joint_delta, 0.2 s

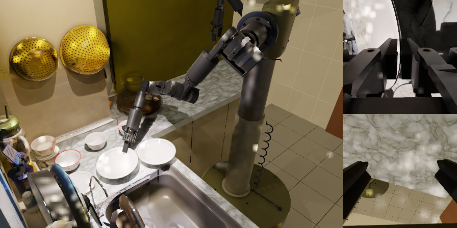R joints -39 54 77 -101 55 138 26, 466 -424 332, 2 0 -100, 0 -100 0, 78. L joints -123 -89 143 -40 1 97 -50, 506 541 49, -12 69 -71, 13 -70 -70, 4. Torso joints 340. Base. Head 51 50. Camera -215 1301 963, 43 -71 -56, -86 -52 0

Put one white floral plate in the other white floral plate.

L517521500386501584502496 B500500500 E500500
